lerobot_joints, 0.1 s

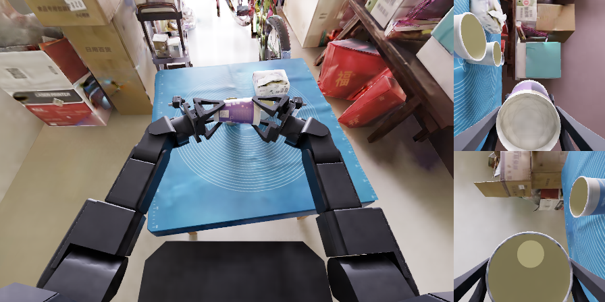R joints -12 3 5 -78 -95 0 55, 594 -49 165, 51 86 2, 0 2 -100, 84. L joints 14 -10 -16 79 103 1 -47, 590 44 164, 49 -87 -1, 0 -1 100, 61. Torso joints 198. Base. Camera 219 25 588, 50 0 -86, 0 -100 0
{"right_j1.pos": -12.5, "right_j2.pos": 2.8, "right_j3.pos": 4.9, "right_j4.pos": -78.0, "right_j5.pos": -95.0, "right_j6.pos": 0.1, "right_j7.pos": 55.0, "right_grip.pos": 84, "left_j1.pos": 13.8, "left_j2.pos": -10.5, "left_j3.pos": -15.8, "left_j4.pos": 79.3, "left_j5.pos": 102.8, "left_j6.pos": 0.5, "left_j7.pos": -47.3, "left_grip.pos": 61, "t1.pos": 197.9, "forward.pos": 0.0, "left.pos": 0.0, "turn_left.pos": 0.0}

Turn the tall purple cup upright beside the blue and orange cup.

{"right_j1.pos": -12.5, "right_j2.pos": 2.8, "right_j3.pos": 4.9, "right_j4.pos": -78.0, "right_j5.pos": -94.5, "right_j6.pos": 0.0, "right_j7.pos": 54.6, "right_grip.pos": 78, "left_j1.pos": 13.8, "left_j2.pos": -10.5, "left_j3.pos": -15.8, "left_j4.pos": 79.3, "left_j5.pos": 102.8, "left_j6.pos": 0.5, "left_j7.pos": -47.3, "left_grip.pos": 59, "t1.pos": 197.9, "forward.pos": 0.0, "left.pos": 0.0, "turn_left.pos": 0.0}
